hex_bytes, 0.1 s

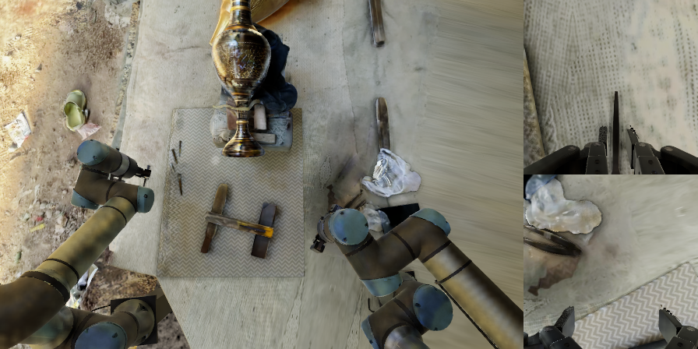R 191 911 5, 2 100 -1, -49 0 -87, 87. L -460 1086 211, 7 100 -2, -98 8 18, 22. Camera 1104, 0 98 19, 100 0 0

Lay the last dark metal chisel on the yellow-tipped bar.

8008008008008008000137FC801811800800800BF6
